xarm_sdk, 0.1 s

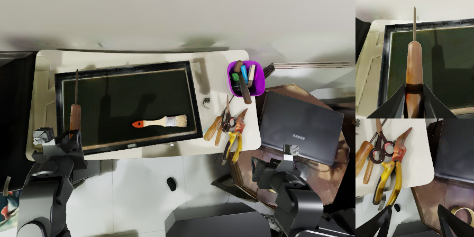R 514 -16 204, 51 -6 -86, -17 -98 -3, 63. L 637 528 246, 79 -3 -61, -4 -100 0, 25. Camera 562 302 768, 18 -11 -98, -9 -99 10
right.set_servo_cartesian([513.5, -15.5, 204.1, -178.1, -31.1, -10.8])
right.set_gripper_position(533)
left.set_servo_cartesian([636.8, 527.6, 246.1, -179.9, -52.1, -2.4])
left.set_gripper_position(209)

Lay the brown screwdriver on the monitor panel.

right.set_servo_cartesian([542.1, 31.0, 189.1, -177.9, -33.2, -20.0])
right.set_gripper_position(608)
left.set_servo_cartesian([640.6, 547.4, 214.5, -180.3, -50.6, 0.0])
left.set_gripper_position(146)
